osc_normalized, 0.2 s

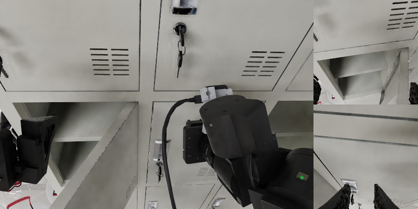R 350 -88 409, 84 10 -53, 11 -99 -2, 27. L 274 190 531, 89 -19 -42, -21 -98 0, 93. Camera 77 36 767, 68 -10 -73, -7 -100 7

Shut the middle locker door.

[-0.036, -0.003, 0.014, -0.001, 0.007, -0.002, 0.41, 0.000, 0.000, 0.000, 0.000, 0.000, 0.000, -1.00]
